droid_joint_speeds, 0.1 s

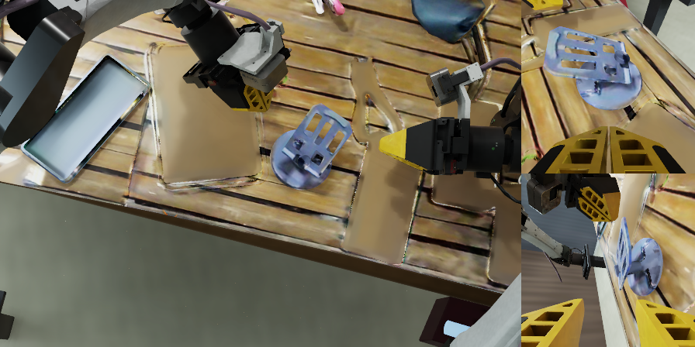R joints -12 129 74 -85 -68 -68, 297 -217 78, -8 97 -24, 29 -20 -94, 36. L joints -31 141 111 -62 57 87, 325 -49 51, -45 -70 -55, -87 50 7, 0. Camera 0 3 846, 28 -8 -96, 17 -98 13

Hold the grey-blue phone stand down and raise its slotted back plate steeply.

[0.02, 0.16, 0.09, -0.16, -0.01, -0.19, 0.62, -0.03, 0.25, 0.37, -0.29, 0.04, 0.21, 1.00]
